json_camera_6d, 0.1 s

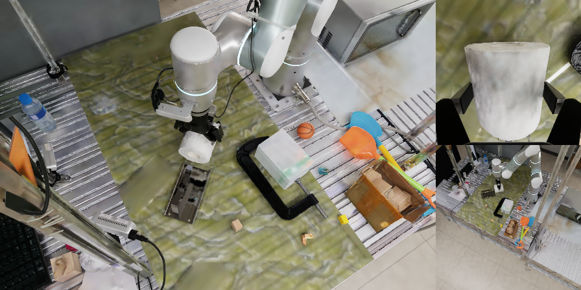R -61 -19 1018, -4 45 89, 95 29 -10, 91. Camera 1003, 5 -45 -89
{"arm": {"position": [-0.061, -0.019, 1.018], "rotation": [0.302, -0.846, 0.439, 0.952, 0.289, -0.099], "gripper": 0.091}}

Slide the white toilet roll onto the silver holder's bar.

{"arm": {"position": [-0.064, -0.011, 1.014], "rotation": [0.301, -0.845, 0.441, 0.953, 0.287, -0.099], "gripper": 0.052}}
